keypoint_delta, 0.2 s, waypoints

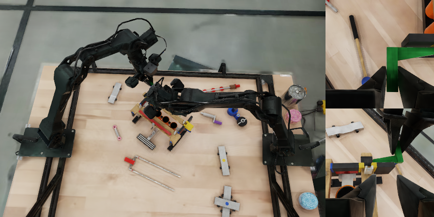R -6 907 479, -38 69 62, 70 -22 67, 21. L -38 956 563, 37 88 -30, -62 0 -78, 11. Camera 1070, 2 91 42, 100 -2 0

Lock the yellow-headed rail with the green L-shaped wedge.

R500500500503499503497501497 L497499497507500507493500491
